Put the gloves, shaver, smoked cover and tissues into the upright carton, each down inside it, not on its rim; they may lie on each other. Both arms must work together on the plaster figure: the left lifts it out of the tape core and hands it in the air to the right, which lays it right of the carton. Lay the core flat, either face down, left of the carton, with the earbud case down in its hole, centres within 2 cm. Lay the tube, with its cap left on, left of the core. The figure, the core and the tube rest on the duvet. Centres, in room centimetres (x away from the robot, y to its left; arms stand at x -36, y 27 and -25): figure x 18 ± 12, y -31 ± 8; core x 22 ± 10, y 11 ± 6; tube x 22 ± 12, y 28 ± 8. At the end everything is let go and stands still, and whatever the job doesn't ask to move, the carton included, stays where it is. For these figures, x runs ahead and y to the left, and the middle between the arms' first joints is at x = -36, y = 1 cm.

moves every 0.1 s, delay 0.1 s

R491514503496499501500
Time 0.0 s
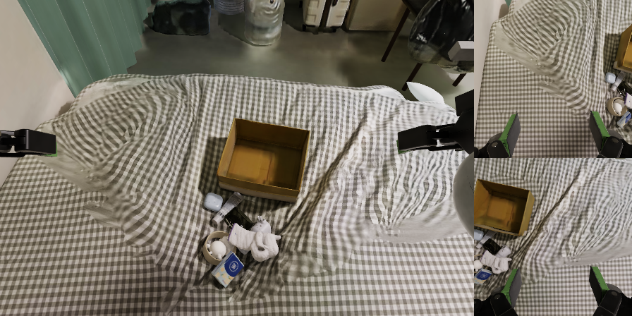C556 R577606328498589545600500504088e568559179 L416602322498587550600500505088e442560172

R482529506492499502500
R466553511486498505500
R454570516481497507500
R445582521478498508500
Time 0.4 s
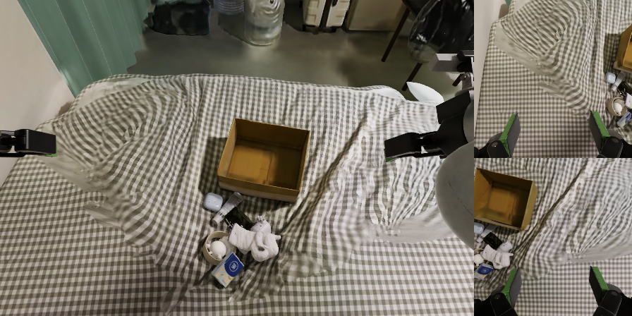C556 R571617328494593536600503508088e570554186 L416602322498587550600500505088e442560172

R442588523476498508500
R441590524474498507500
R441589524474498507500
R440580518475504506500
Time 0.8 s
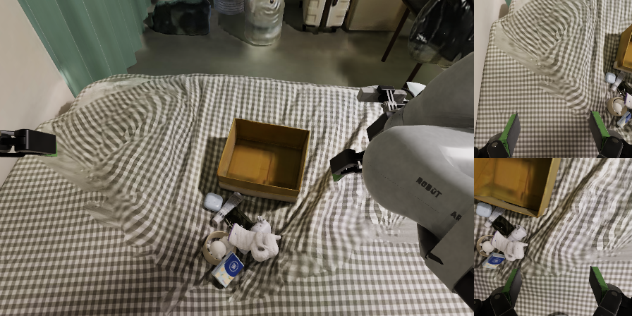C556 R554644332485598513599513511088e572540210 L416602322498587550600500505088e442560172

R440573512476509505500
R448555505483526502500
R456540500489542497500
R461526493493553494500
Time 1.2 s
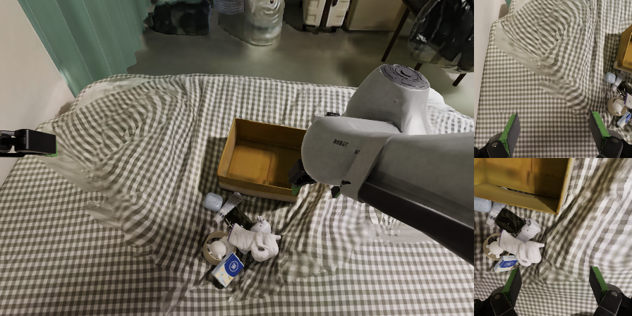C556 R539665333484599496598515489088e567533236 L416602322498587550600500505088e442560172

R463518487495557493500
R465515480497559493500
R469516476497560492500
R472518474497561491500
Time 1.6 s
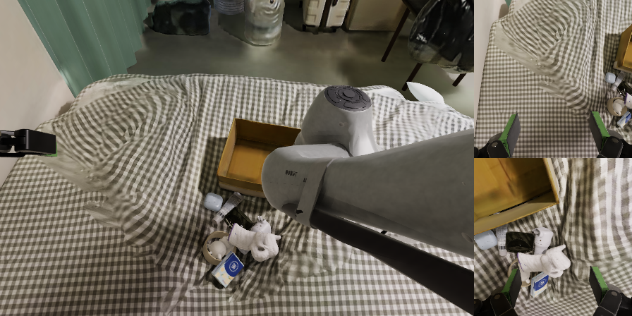C556 R525671328490599498577507436088e562533241 L416602322498587550600500505088e442560172

R474519474496561489500
R474520476496561489500
R473521477496561489500
R477519481496553490500
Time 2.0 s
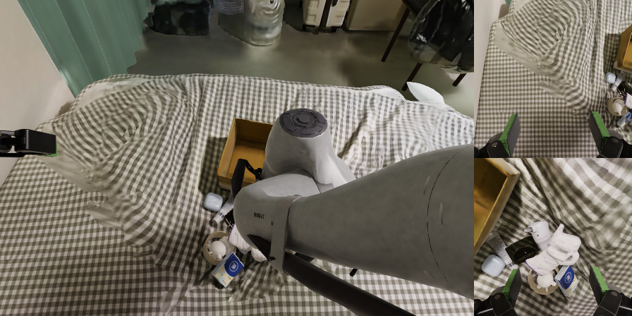C556 R516675319497600497530498405088e558534242 L416602322498587550600500505088e442560172

R480516486497545492500
R487510495498529495500
R494504502499515497500
R500501506500507498500
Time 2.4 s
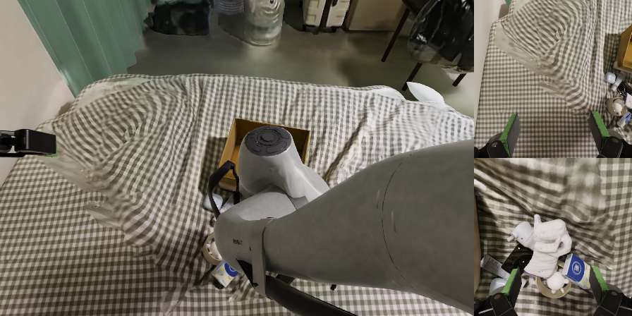C556 R511680314501600494495494400088e555534245 L416602322498587550600500505088e442560172

R502499507500504498500
R502499506500503498500
R501499505
R500499503
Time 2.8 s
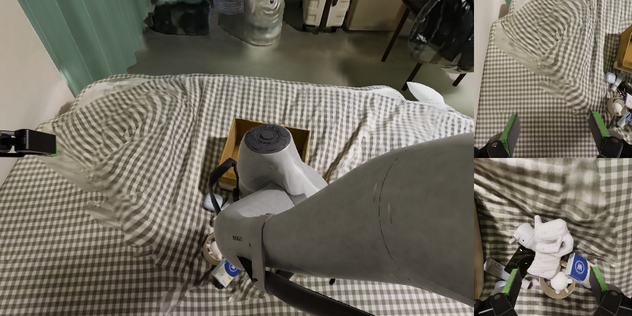C556 R511679316502600495492495400088e555534246 L416602322498587550600500505088e442560172

hold
hold
hold
hold
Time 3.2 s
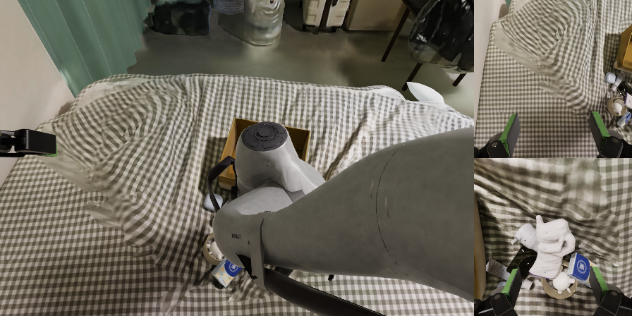C556 R511679316503600494491494401088e555534247 L416602322498587550600500505088e442560172

hold
hold
R501515498
R502531497
R502545496
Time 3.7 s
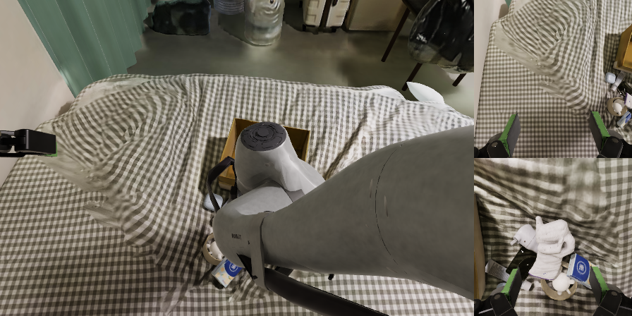C556 R512681316504600494491494401088e554535250 L416602322498587550600500505088e442560172

R502555495
R501550494
R500541494
R501531496
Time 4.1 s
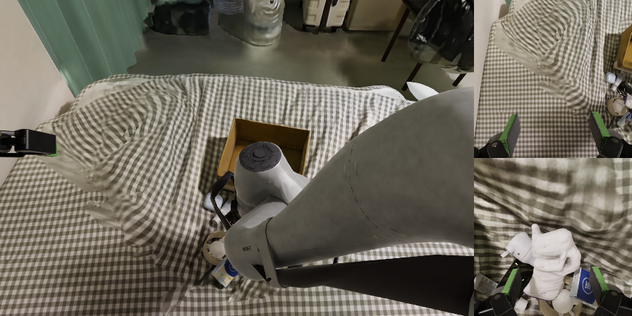C556 R512695314504600493491494401088e553538263 L416602322498587550600500505088e442560172

R501524499
R500514501
R498508501
R497503501
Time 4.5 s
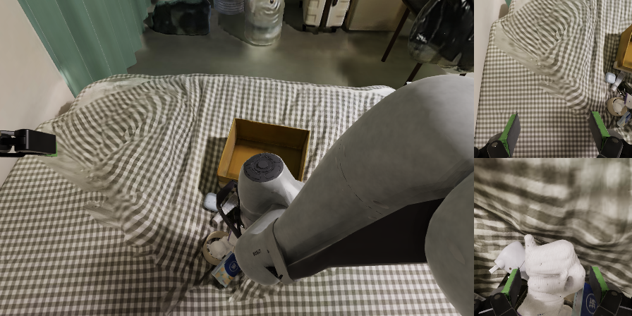C556 R513701314504600492491493401088e553541270 L416602322498587550600500505088e442560172

R497501500
R497500500502499500460
R498500499502499500460
R499500499501500500460
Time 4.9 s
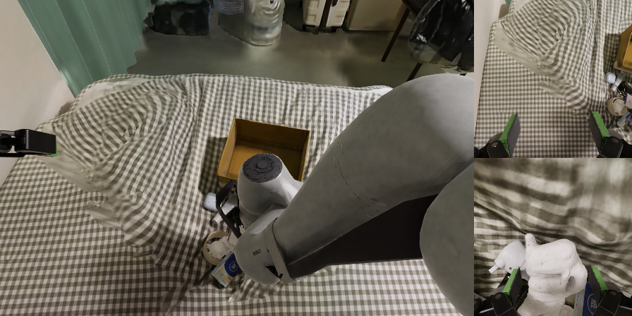C556 R512701314504600493491494401071e553541271 L416602322498587550600500505088e442560172

R500500499501500501460
R501500498500500500460
R501500498500500500460
R501500498500500500460
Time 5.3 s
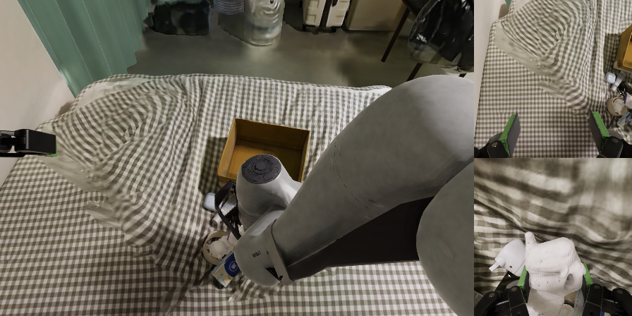C556 R512701314504600494491494401063e552541271 L416602322498587550600500505088e442560172

R501500498
R501500498
R501500498
R501500498
R500487499
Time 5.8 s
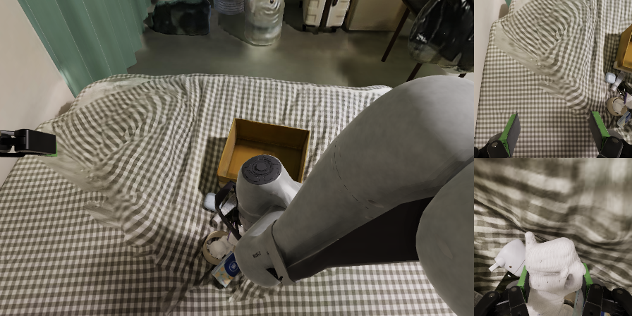C556 R512701314503600494491494401063e552540269 L416602322498587550600500505088e442560172

R500474500
R500455500
R501437501
R504430502
R506430502
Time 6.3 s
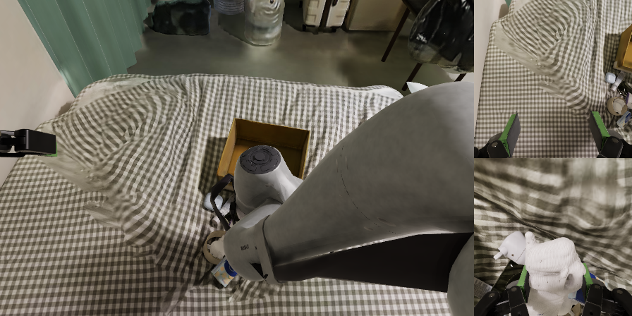C556 R510690314503600493490493401063e553537259 L416602322498587550600500505088e442560172

R506449500
R504469498
R501486495
R499495494498498502490
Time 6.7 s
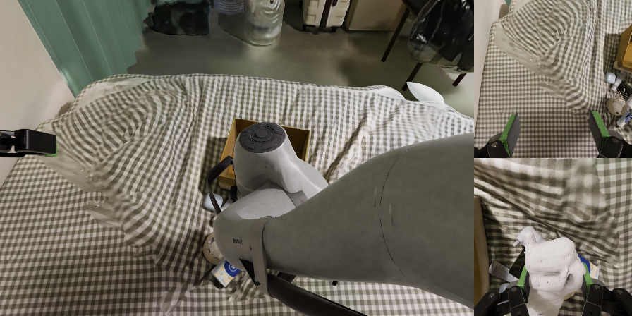C556 R512678316505600496490497401063e555534245 L416602322498587550600500505088e442560172

R498497495498498502490
R498496498
R499496500
R500495501
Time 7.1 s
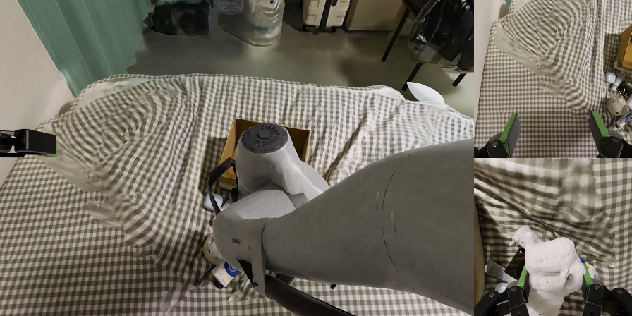C556 R512678314503600494491494401063e555534244 L416602322498587550600500505088e442560172

R501496502
R501497502
R501498502
hold
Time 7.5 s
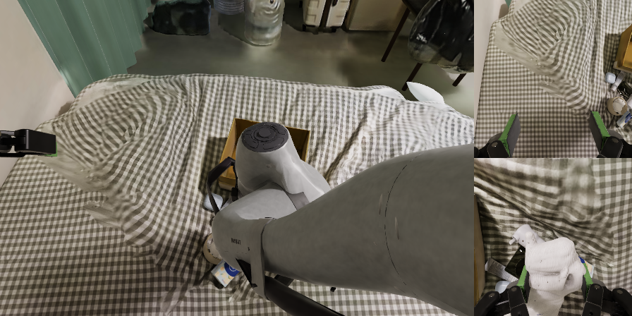C556 R512677314503600494492495400063e555534242 L416602322498587550600500505088e442560172

hold
hold
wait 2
R499495510501491501490
R498488521503482502490
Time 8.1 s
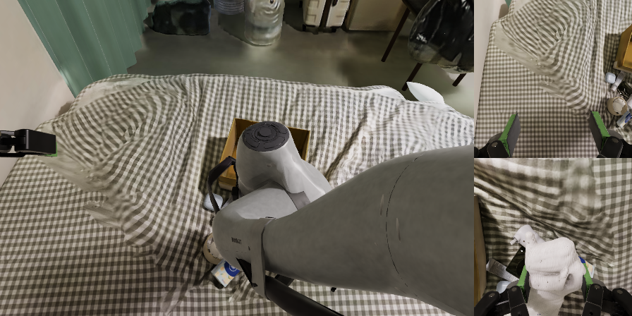C556 R512677315503600495493495400063e555534242 L416602322498587550600500505088e442560172

R497479537506470504490
R497472550509462505490
R497473563510456506490
R496477571511454506490
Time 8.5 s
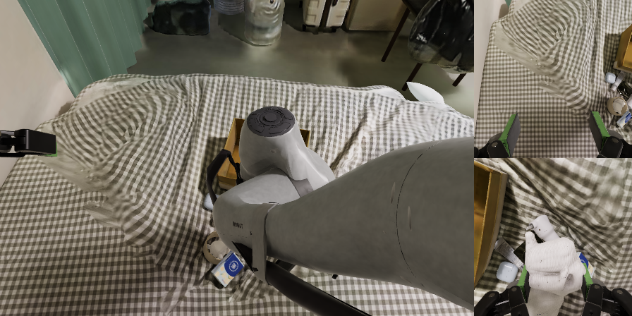C556 R511669328498600502534503406063e556534243 L416602322498587550600500505088e442560172

R495486580511453506490
R492497587511453506490
R490507593509453506490
R488514596508453506490
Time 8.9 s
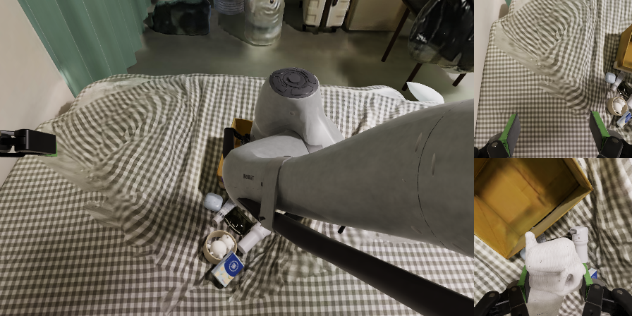C556 R511662347490599511571515431063e557535250 L416602322498587550600500505088e442560172

R488520594508453507490
R488525592508454507490
R490539576506467505490
R492552561504479504490
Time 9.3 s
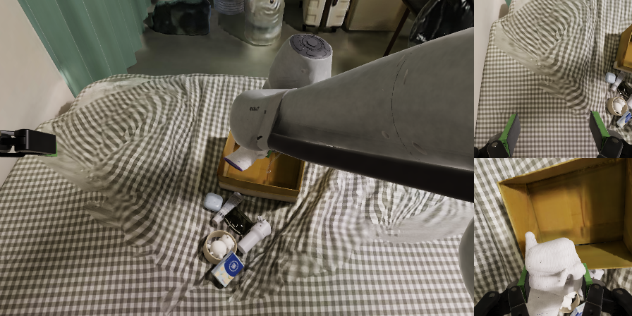C556 R510665371478597511593524472063e557540269 L416602322498587550600500505088e442560172

R492566542501490502490
R493575528500496502490
R495570520
R498563516
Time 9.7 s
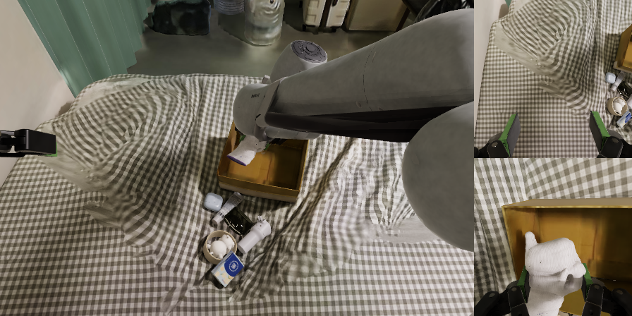C556 R509683380475596510594527480063e557549286 L416602322498587550600500505088e442560172

R500553514
R501547513
R502535511
R501526509
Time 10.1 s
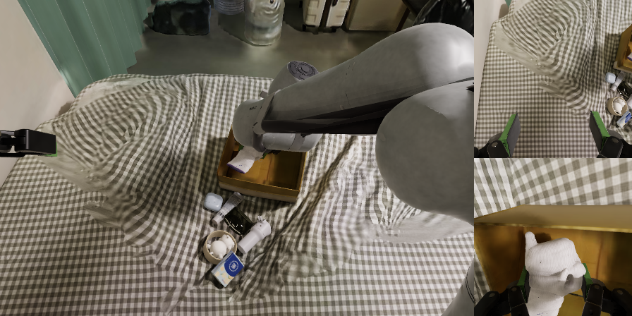C556 R509692382474596509594527480063e557554293 L416602322498587550600500505088e442560172

R501519507
R501515506
R502514505501499498514
R502514504501499498512
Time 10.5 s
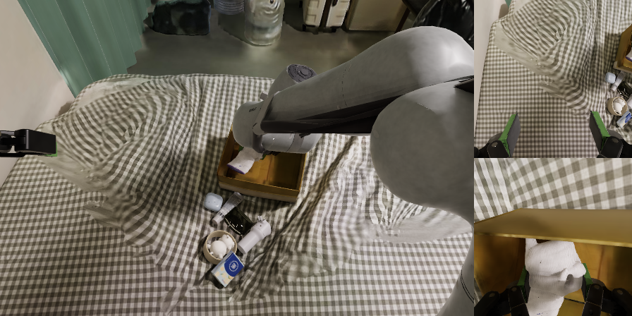C556 R508693383474596510594528480063e557556295 L416602322498587550600500505088e442560172

R501514504501499498512
R500512503501499498507
R500508502
R500503502
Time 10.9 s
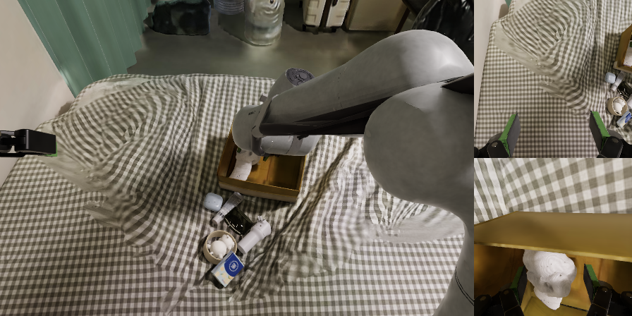C556 R509697384475596510595527481075e556558296 L416602322498587550600500505088e442560172

hold
R501497500
R501497499
R501497497
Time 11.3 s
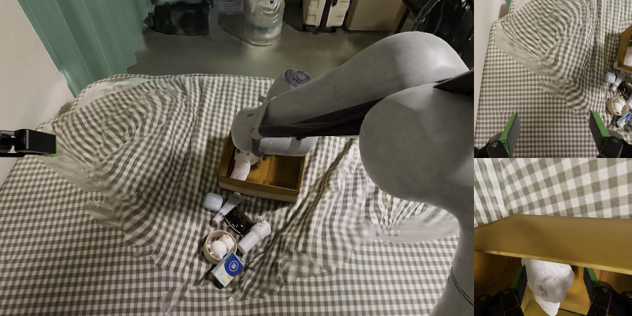C556 R509698384475596511595526482075e556559297 L416602322498587550600500505088e442560172

R501498497
R501498497
R501498497
R501498497
R501498497
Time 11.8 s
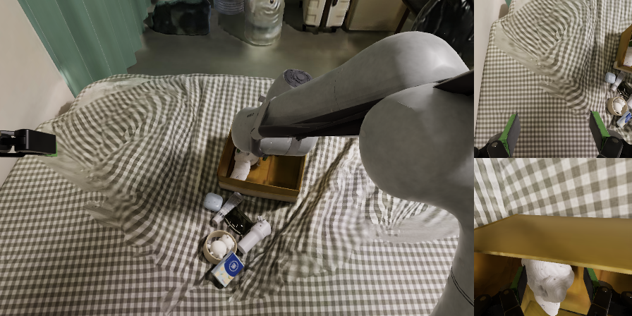C556 R509698384475596511595526481075e556559297 L416602322498587550600500505088e442560172

R501498497
R501498497
R501498497
R501499497
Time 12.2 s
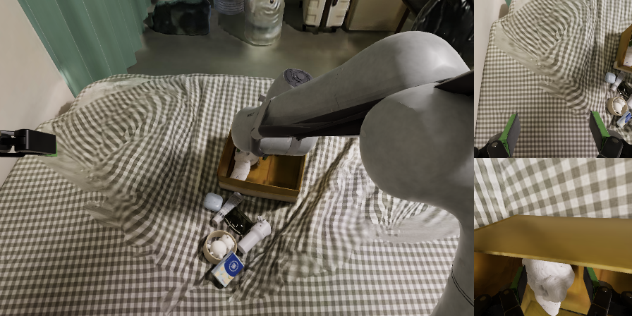C556 R509697385475596511595526481075e556558297 L416602322498587550600500505088e442560172

R501499497
R501500497
hold
hold
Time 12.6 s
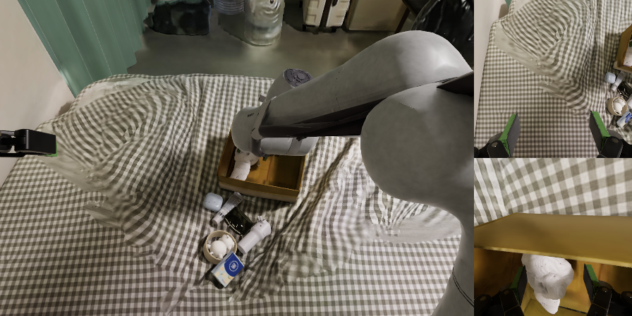C556 R509697384476596510595526481075e556558297 L416602322498587550600500505088e442560172

hold
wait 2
R499485499
R499470497
R498446493
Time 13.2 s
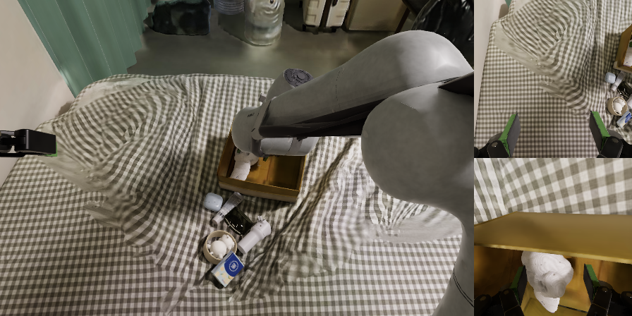C556 R509695384476596510595526481075e556556294 L416602322498587550600500505088e442560172

R497428489
R494429473500493498486
R491437459500485496486
R488463441500474493486
